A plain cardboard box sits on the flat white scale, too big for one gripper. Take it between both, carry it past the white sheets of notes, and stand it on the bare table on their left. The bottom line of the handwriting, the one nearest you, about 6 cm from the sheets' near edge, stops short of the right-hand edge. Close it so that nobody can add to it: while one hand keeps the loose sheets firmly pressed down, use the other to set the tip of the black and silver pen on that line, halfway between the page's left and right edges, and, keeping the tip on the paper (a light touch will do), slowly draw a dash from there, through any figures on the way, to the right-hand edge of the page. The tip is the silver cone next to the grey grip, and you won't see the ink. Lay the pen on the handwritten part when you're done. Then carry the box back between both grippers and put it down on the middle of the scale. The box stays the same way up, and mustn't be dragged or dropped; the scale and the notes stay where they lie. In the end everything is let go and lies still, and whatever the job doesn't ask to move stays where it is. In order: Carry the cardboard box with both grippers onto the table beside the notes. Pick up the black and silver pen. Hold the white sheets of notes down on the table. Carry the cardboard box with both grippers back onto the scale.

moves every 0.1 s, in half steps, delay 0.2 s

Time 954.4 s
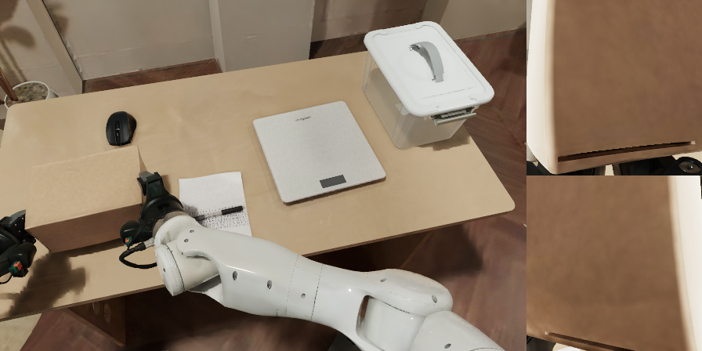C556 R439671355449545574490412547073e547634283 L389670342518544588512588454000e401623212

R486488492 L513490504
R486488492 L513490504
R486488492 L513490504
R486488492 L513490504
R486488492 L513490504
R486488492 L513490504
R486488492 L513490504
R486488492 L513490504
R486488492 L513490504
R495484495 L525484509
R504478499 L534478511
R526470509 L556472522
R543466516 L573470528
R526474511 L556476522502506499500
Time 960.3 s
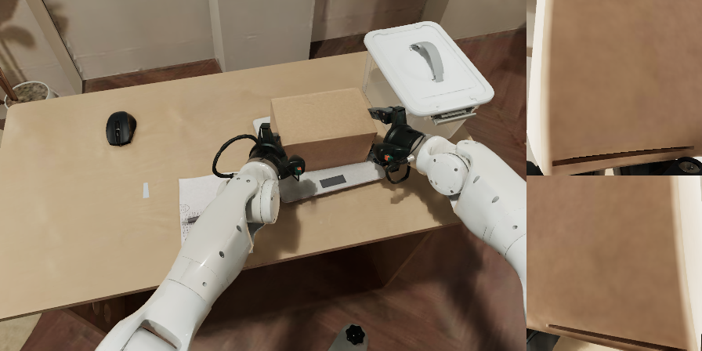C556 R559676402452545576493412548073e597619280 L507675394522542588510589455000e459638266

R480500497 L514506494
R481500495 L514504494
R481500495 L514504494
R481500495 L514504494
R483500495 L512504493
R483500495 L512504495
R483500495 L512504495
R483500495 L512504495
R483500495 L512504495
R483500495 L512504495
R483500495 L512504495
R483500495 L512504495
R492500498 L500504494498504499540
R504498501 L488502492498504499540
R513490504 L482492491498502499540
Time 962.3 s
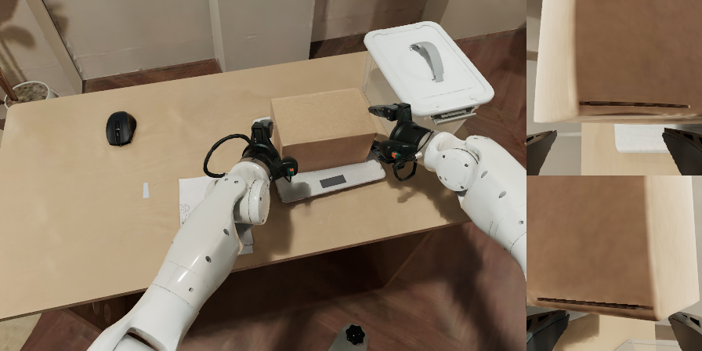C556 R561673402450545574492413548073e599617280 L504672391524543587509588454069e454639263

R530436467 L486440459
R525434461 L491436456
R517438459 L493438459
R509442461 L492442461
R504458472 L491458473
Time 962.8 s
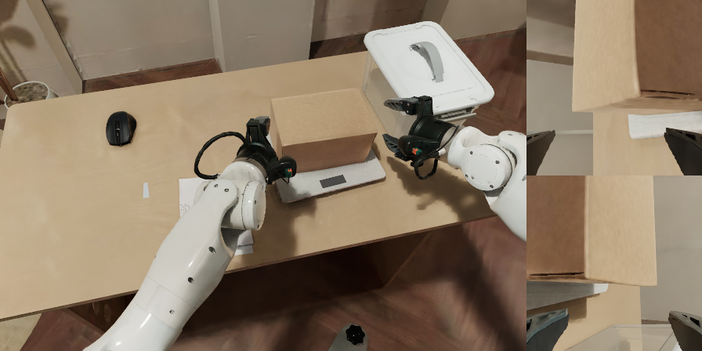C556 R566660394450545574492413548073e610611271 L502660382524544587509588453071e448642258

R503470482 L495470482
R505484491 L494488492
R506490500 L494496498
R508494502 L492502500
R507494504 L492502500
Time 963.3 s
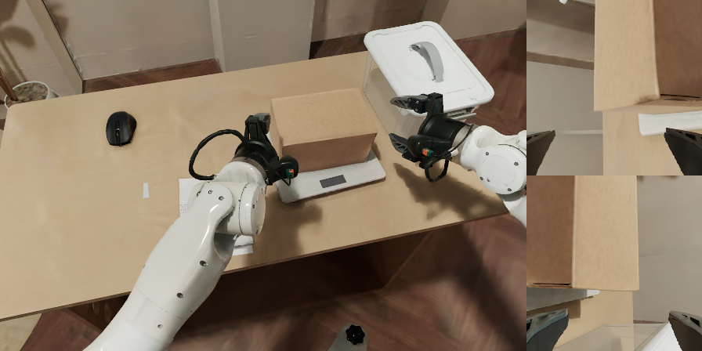C556 R566653388450545574492412548073e616606266 L502652377525543587509588454071e444643256

R507494504 L491500502
R507494504 L494500500
R506496502 L496500501
R506498502
hold
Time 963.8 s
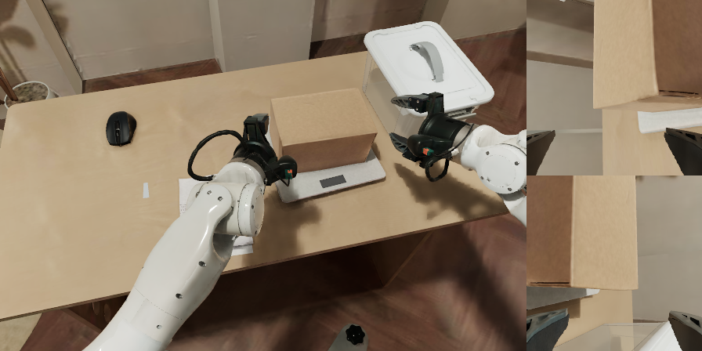C556 R566652389450545574492412548073e616606266 L502652377524543587509588454071e444643256

hold
hold
hold
hold
hold
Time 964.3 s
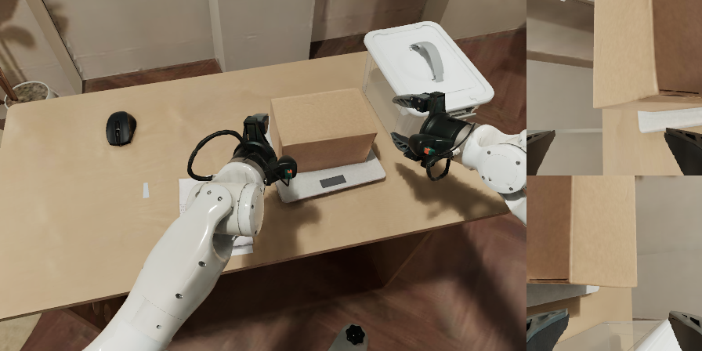C556 R567652389450545574492412548073e616606265 L502652377524543587509588454071e444643256

hold
hold
hold
hold
hold
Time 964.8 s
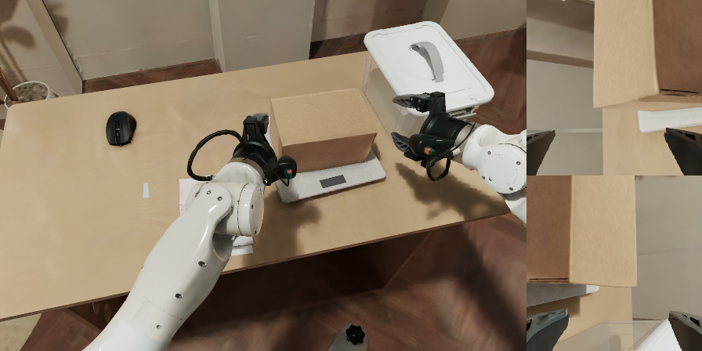C556 R567652389450545574492412548073e616606265 L502652377524543587509588454071e444643256

hold
hold
hold
hold
hold
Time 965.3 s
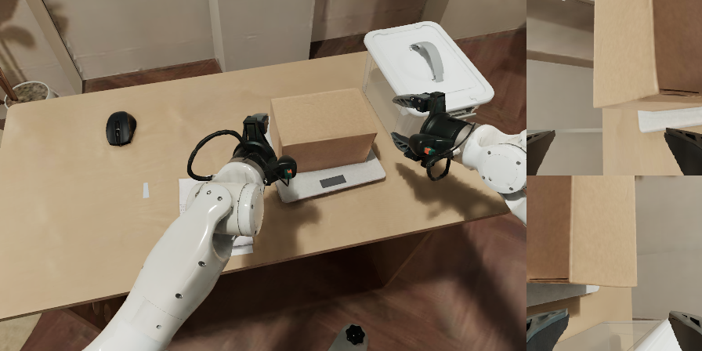C556 R567652389450545574492412548073e616606265 L501652377524543587509588454071e444643256

done
